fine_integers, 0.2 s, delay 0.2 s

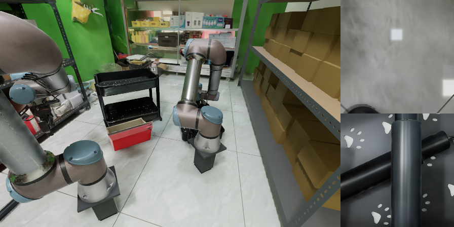R 489 -563 53, -1 0 -100, 75 -66 0, 28. L 360 476 321, 0 -1 -100, -100 0 0, 87. Camera -499 191 835, 76 -38 -53, -44 -90 0
48936,-56332,5309,-28634,-12893,89,2783,35972,47634,32074,22174,-22187,56,8702

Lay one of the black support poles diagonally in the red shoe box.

49024,-56395,7645,-28634,-12893,102,22,35973,47643,32092,22170,-22187,44,8751
